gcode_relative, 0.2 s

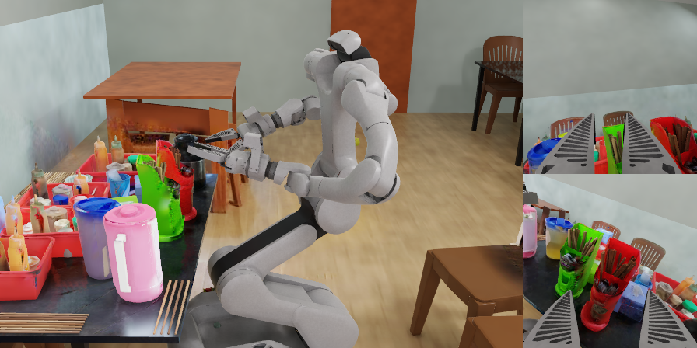R 106 -257 243, 93 1 -37, 13 -94 32, 119. L 215 -14 335, 84 -49 21, -48 -87 -10, 50. Base. Camera 509 1681 871, -27 -90 -34, -96 29 0

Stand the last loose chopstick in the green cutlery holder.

M2
